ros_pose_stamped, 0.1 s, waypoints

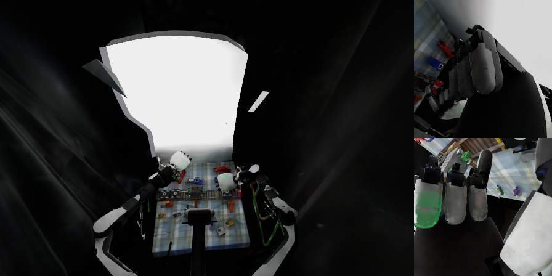R 500 -144 65, -34 1 -94, 0 -100 -1, 59, tips 51 120 67, 60 38 74, 27 85 -6, 44 78 -15, 57 75 -29. L 599 109 150, 7 -36 -93, 76 -59 28, 88, tips 32 -131 74, 37 -16 84, 19 -77 4, 34 -75 -9, 48 -74 -22. Camera -47 -45 1183, 64 0 -77, -3 -100 -3
right_pose: {position: {x: 0.5003, y: -0.1442, z: 0.0645}, orientation: {x: -0.985, y: 0.001, z: 0.172, w: 0.006}}
right_gripper: {position: 0.0585}
right_thumb: {thumb_x: 0.0515, thumb_y: 0.1197, thumb_z: 0.0671}
right_index: {index_x: 0.0600, index_y: 0.0378, index_z: 0.0739}
right_middle: {middle_x: 0.0273, middle_y: 0.0849, middle_z: -0.0060}
right_ring: {ring_x: 0.0441, ring_y: 0.0783, ring_z: -0.0151}
right_little: {little_x: 0.0573, little_y: 0.0754, little_z: -0.0291}
left_pose: {position: {x: 0.5993, y: 0.1088, z: 0.1501}, orientation: {x: 0.890, y: 0.417, z: -0.047, w: 0.180}}
left_gripper: {position: 0.0882}
left_thumb: {thumb_x: 0.0322, thumb_y: -0.1309, thumb_z: 0.0741}
left_index: {index_x: 0.0372, index_y: -0.0163, index_z: 0.0841}
left_middle: {middle_x: 0.0193, middle_y: -0.0766, middle_z: 0.0037}
left_ring: {ring_x: 0.0343, ring_y: -0.0754, ring_z: -0.0087}
left_little: {little_x: 0.0481, little_y: -0.0743, little_z: -0.0223}

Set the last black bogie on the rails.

right_pose: {position: {x: 0.5003, y: -0.1437, z: 0.0647}, orientation: {x: -0.984, y: -0.002, z: 0.176, w: 0.009}}
right_gripper: {position: 0.0638}
right_thumb: {thumb_x: 0.0515, thumb_y: 0.1194, thumb_z: 0.0671}
right_index: {index_x: 0.0601, index_y: 0.0388, index_z: 0.0738}
left_pose: {position: {x: 0.6062, y: 0.1314, z: 0.1403}, orientation: {x: 0.905, y: 0.393, z: -0.012, w: 0.161}}
left_gripper: {position: 0.0817}
left_thumb: {thumb_x: 0.0326, thumb_y: -0.1294, thumb_z: 0.0743}
left_index: {index_x: 0.0376, index_y: -0.0175, index_z: 0.0841}
